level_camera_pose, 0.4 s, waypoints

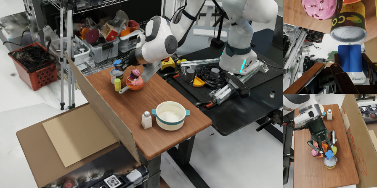R -97 742 1063, -63 62 48, -55 9 -83, 36. Camera 854, 0 66 75, 100 -1 0
R476685516437562548445509417036

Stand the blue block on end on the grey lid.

R472687518436562546442501418000
